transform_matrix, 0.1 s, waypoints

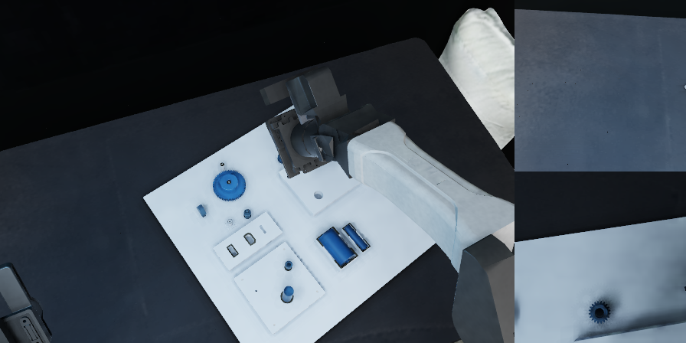R 465 -204 71, 54 5 -84, 10 -99 0, 40. L 330 251 208, 73 0 -69, 1 -100 1, 74. Camera 148 7 755, 42 -18 -89, -37 -93 1
right matrix: 0.833 0.101 0.544 0.465 0.086 -0.995 0.053 -0.204 0.546 0.003 -0.837 0.071; gripper: 0.040
left matrix: 0.688 0.012 0.725 0.330 0.019 -1.000 -0.001 0.251 0.725 0.015 -0.688 0.208; gripper: 0.074

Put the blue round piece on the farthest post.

right matrix: 0.833 0.101 0.543 0.493 0.086 -0.995 0.053 -0.199 0.546 0.003 -0.838 0.045; gripper: 0.039
left matrix: 0.690 0.011 0.724 0.330 0.019 -1.000 -0.003 0.250 0.724 0.016 -0.690 0.207
